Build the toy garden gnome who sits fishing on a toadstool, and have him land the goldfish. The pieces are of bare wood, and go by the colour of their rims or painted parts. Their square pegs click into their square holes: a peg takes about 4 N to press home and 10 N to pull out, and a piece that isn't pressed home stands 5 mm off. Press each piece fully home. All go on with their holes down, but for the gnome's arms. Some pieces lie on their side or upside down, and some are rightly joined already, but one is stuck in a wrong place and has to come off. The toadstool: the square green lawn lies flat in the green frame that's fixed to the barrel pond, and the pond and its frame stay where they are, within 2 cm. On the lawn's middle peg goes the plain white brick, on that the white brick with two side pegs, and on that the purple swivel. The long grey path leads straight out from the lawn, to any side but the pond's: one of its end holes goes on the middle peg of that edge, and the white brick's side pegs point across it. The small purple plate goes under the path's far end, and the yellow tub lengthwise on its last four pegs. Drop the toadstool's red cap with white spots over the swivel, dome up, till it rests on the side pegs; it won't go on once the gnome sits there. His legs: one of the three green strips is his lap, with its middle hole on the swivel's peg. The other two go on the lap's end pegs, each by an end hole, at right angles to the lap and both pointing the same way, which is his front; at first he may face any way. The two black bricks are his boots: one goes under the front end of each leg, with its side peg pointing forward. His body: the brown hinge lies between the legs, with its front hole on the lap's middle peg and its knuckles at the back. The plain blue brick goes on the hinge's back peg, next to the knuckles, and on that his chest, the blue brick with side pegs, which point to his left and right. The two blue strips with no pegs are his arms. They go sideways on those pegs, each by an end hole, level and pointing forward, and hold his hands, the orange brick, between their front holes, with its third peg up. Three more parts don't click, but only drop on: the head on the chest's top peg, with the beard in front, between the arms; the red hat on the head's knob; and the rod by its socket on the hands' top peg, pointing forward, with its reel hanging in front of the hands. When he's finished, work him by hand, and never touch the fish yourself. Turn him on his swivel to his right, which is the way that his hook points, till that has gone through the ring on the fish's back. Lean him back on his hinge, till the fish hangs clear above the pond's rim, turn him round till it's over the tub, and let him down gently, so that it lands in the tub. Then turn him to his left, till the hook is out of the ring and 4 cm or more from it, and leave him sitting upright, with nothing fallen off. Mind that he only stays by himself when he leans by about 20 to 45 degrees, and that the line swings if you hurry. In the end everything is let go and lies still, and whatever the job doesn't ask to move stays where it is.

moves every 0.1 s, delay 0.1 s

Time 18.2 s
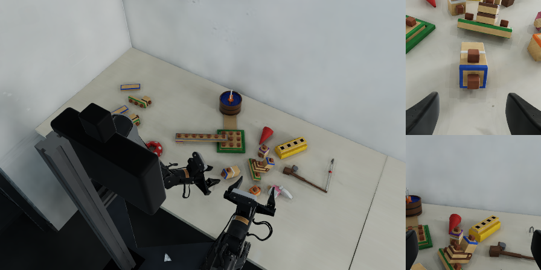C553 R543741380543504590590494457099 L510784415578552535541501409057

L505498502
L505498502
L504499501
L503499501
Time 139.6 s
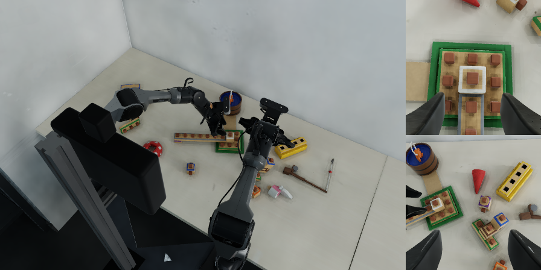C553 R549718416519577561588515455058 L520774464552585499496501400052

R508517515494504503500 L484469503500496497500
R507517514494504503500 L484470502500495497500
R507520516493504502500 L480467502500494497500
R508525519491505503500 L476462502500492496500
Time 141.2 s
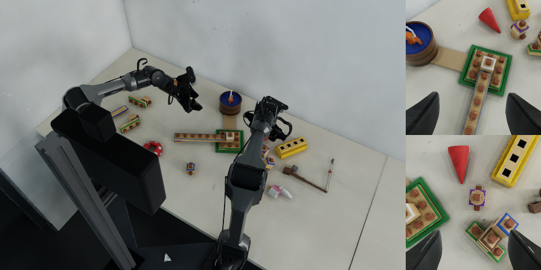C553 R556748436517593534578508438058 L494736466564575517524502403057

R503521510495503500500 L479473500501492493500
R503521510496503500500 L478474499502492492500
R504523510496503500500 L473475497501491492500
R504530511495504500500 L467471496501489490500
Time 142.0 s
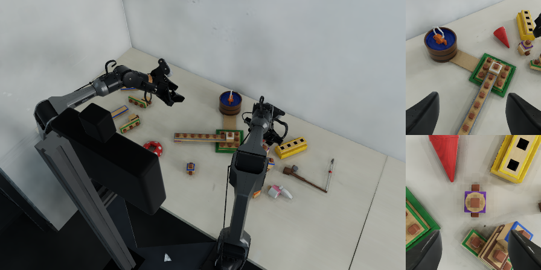C553 R557765442518596521574501432058 L476722464569565531541500409057

R503518507498502499500 L475478496502491490500
R503512505 L480481497502492491500
R503508503 L482485497501493492500
R502505502 L484486498501494493500
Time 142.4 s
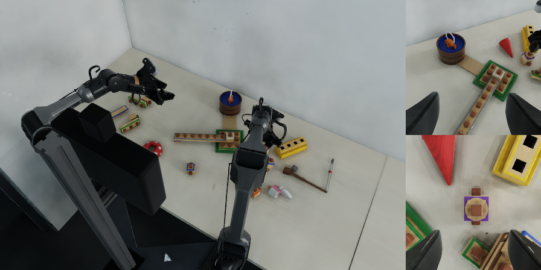C553 R558771443518597518573500431058 L468717462571559538549497413057

R502504502 L486487498501495493500
R502504501 L489488499501496494500
R502505500 L491490499501496494500
R502505500 L492490498501496494500
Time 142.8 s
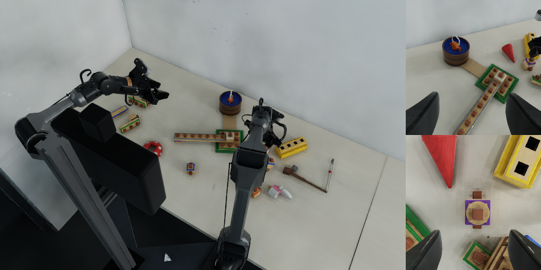C553 R558772444518596519573500431058 L463714461572555542553495415057

R502505499 L492490498501496494500
R502505499 L492489499502496495500
R501505499 L494490500502497496500
R501504498 L496492501501498496500
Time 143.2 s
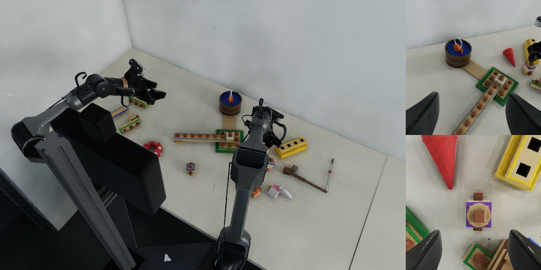C553 R558773445518596519573500431058 L461713460572553544556493417057

R501503498 L498493501501499497500
R501502498 L500494501501499497500
R501502498 L500494500501500497500
R501502498 L500493500501500497500
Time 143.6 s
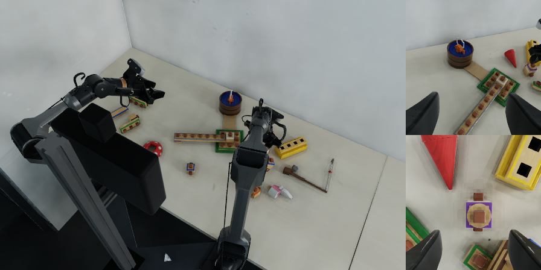C553 R558773445518596519573500431058 L460713460572552545556493418057

R500502498 L501494500
L501496500
L500497500
L500498500
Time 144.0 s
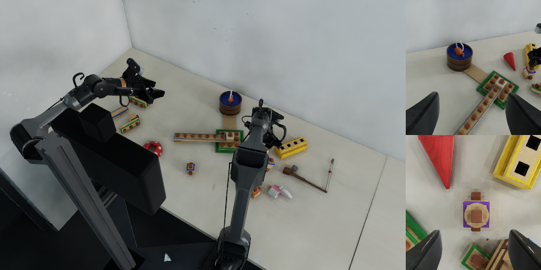C553 R558774444519596519573499431058 L460712460573551545556492418057

hold
hold
hold
R502508501
R504517502
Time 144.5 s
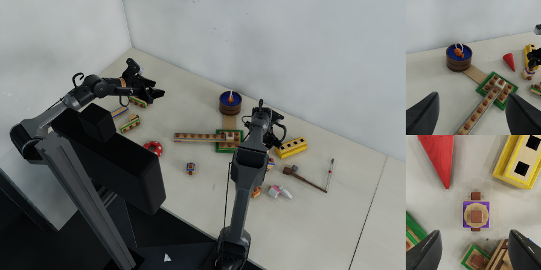C553 R558774444519596519572499431058 L460711460574550545556492418057

R505524503
R506526503
R507523504
R508520504
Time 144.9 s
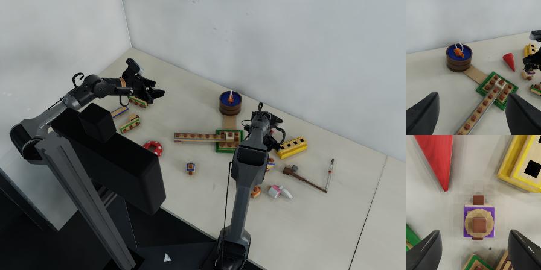C553 R559781445519596519573499432058 L460711460574550545556492418057

R508519503
R508519503
R507514502
R506509500
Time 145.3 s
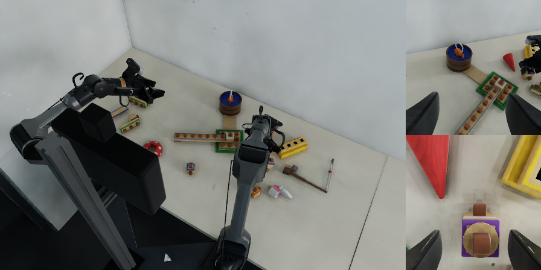C553 R560788447519596519573499432058 L460711460574550545556492418057

R505503499500501500460
R504501499500501500460
R504501499500501500460
R503501499500501500470
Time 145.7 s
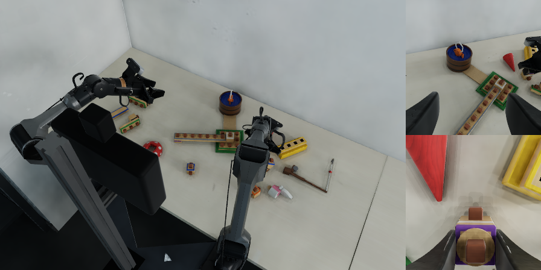C553 R560789447519596519573499432031 L460711460574550545556492418057

R504501499500501500470
R503501499500501500470
R503495499
R503490499
R502480499
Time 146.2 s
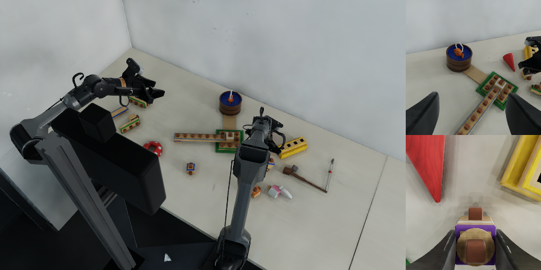C553 R561789447519596519573499431031 L460711460574550545556492418057

R499470500
R498473501
R498479502
R497488501
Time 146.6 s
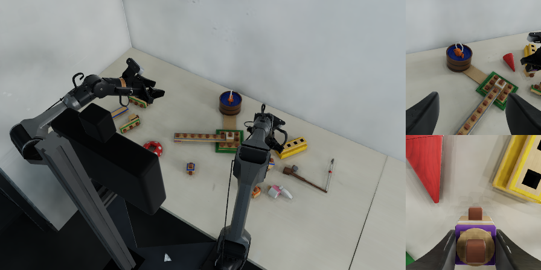C553 R562784446519597518572498430031 L460711460574550545556492418057

R497491501
R497491501
R497491501
R497492501
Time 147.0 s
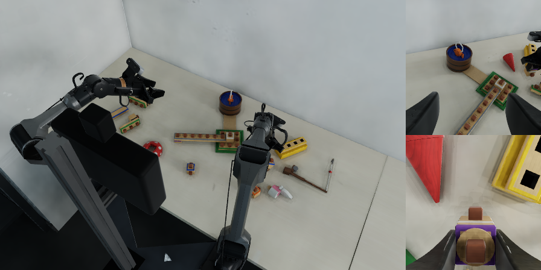C553 R562783446519597518572498430031 L460711460574550545556492418057

R498494502
R498497502
hold
hold
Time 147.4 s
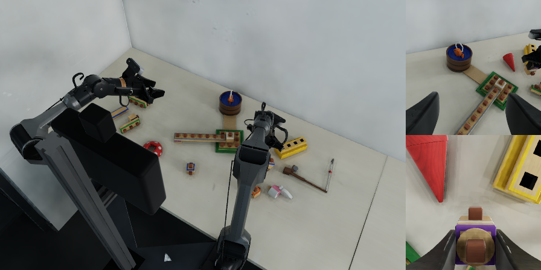C553 R562781447519596518572499431031 L460711460574550545556492418057

hold
R496489501500499500490
R494477502500497500490
R482469509500489500490
R469466516500482500490
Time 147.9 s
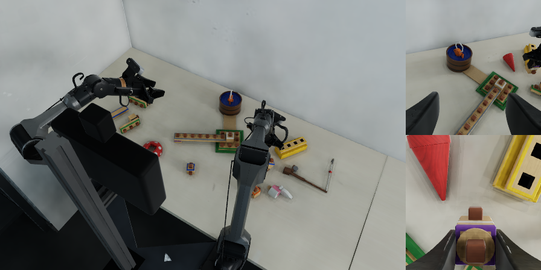C553 R561777447519596519573499432031 L460711460574550545556492418057

R461473519500477500490
R459480518499476500490
R470490512499483500490
R471493511499483500490
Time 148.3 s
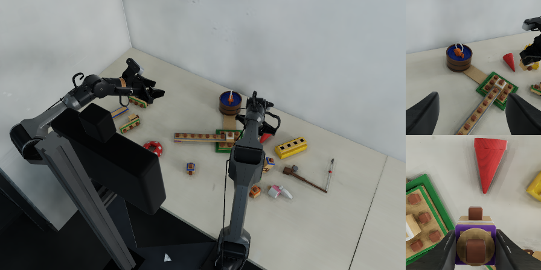C553 R549768453514596523587500451031 L460711460574550545556492418057

R467496512499481501490
R475499509499485500490
R470501510499483500490
R468504510498482500490
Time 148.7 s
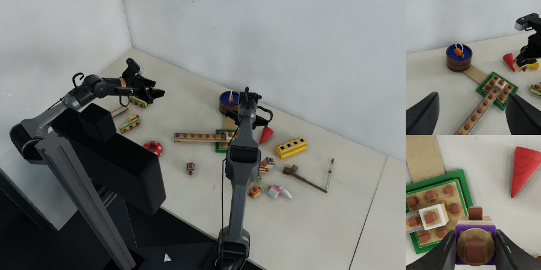C553 R540764457509596526595500469031 L460711460574550545556492418057

R473505509498485500490
R476510508499487500490
R480514507499489500490
R483515507499490500490
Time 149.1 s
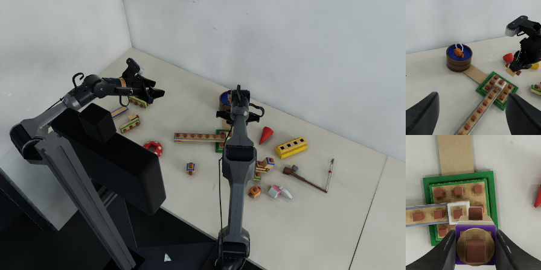C553 R531764460504596527599500485031 L460711460574550545556492418057

R485514508500492500490
R489511508501494500490
R493511507501496500490
R497513507
